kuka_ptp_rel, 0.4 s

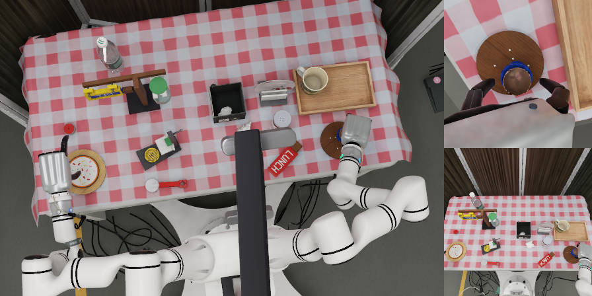R joints 16 -80 17 -107 -29 76 -56, 326 -410 62, 0 1 -100, 94 -35 0, 67, tips 3 58 131, 4 142 138, -8 89 82, -26 88 79, -46 93 78. L joints -7 -68 -3 -88 82 87 5, 353 436 215, 53 -25 -81, 85 9 52, 103, tips -4 36 131, -5 155 139, 9 85 83, 27 86 78, 45 93 75. Camera 37 37 1814, 17 -2 -99, -14 -99 0

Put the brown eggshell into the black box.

R: PTP_REL {A1 0.11, A2 -0.47, A3 -0.05, A4 0.81, A5 -0.18, A6 -0.31, A7 0.20}
R: GRIP(65.3)
